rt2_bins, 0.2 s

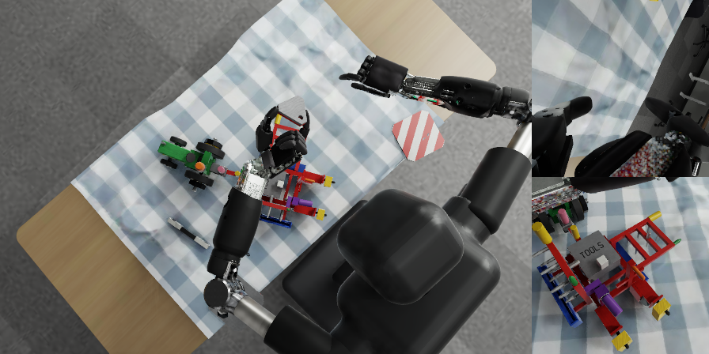R 394 -286 141, 66 33 -68, 53 44 72, 51, tips 15 12 147, -2 86 141, -2 40 81, -17 39 79, -33 39 78. L 413 -83 304, 52 -73 43, -67 -67 -32, 61, tips 8 8 147, 22 92 138, 14 40 79, 28 40 75, 44 41 72. Camera 292 112 1104, 7 -7 -99, -70 -72 0

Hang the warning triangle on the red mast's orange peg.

0 128 128 128 128 128 128 129 128 128 128 128 128 128 128 128 128 128 128 128 128 128 128 106 127 132 117 151 121 133 128 128 128 128 128 128 128 128 128 128 128 128 128 128 128
